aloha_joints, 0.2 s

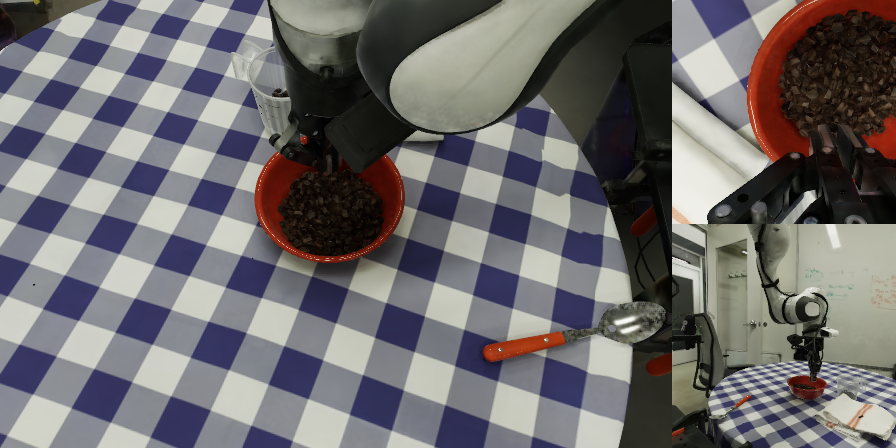R joints 0 28 -5 -121 4 151 37, 580 -49 78, 2 0 -100, 68 73 2, 7. Camera 543 278 564, 4 -46 -89, -100 -8 0
[0.009, 0.495, -0.092, -2.119, 0.069, 2.641, 0.638, 0.08]

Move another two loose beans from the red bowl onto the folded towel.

[-0.049, 0.347, -0.149, -2.160, 0.055, 2.517, 0.529, 0.00]
